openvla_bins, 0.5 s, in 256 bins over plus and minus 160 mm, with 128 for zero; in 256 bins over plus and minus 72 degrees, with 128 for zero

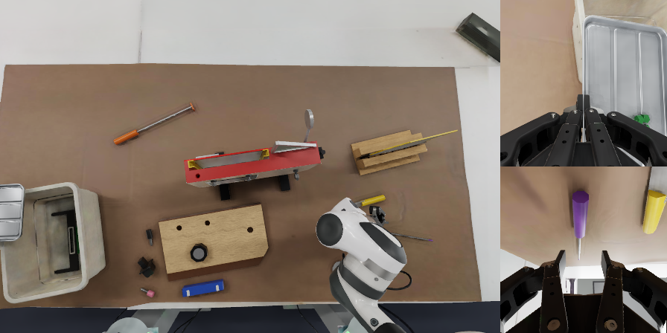R 407 197 807, 70 18 69, 12 -98 14, 47. L -706 47 668, 39 34 85, 6 92 -39, 4. Camera 885, 3 -13 -99

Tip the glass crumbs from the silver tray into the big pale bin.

128 128 128 128 128 128 138 129 128 126 128 126 128 0
